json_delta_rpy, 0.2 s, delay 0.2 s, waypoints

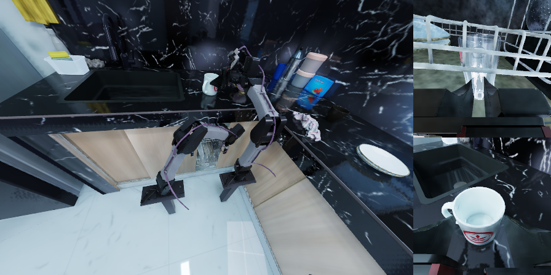R 412 -109 82, 61 79 -5, 80 -61 0, 86. L 320 -145 -183, 92 8 -38, -14 98 -14, 14. Camera -260 122 335, 65 -23 -72, -22 -97 11

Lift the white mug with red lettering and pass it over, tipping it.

{"right": {"position": {"x": -0.6, "y": 0.2, "z": 0.4}, "rotation": {"roll": -0.4, "pitch": -0.1, "yaw": 0.8}, "grip": 0.54}, "left": {"position": {"x": 0.9, "y": 0.2, "z": -2.4}, "rotation": {"roll": -0.7, "pitch": 0.0, "yaw": -0.1}, "grip": 0.34}}
